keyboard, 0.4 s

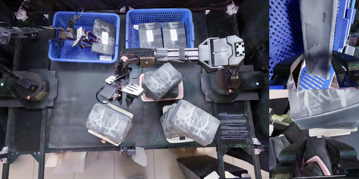R -37 760 90, -6 75 -66, -82 33 46, 30. L -189 888 425, 84 54 8, 54 -84 -2, 47. Camera 952, 1 98 20, 100 -1 0

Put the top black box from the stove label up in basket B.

R> a2 f2 s1 k1 q1 x1 L> a10 s1 z13
